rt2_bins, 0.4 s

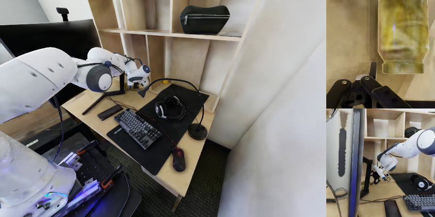R 771 398 45, 12 74 -66, 55 51 67, 72. Camera 160 -417 554, 62 44 -65, 58 -81 0

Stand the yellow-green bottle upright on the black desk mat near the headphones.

0 127 129 125 127 128 129 202
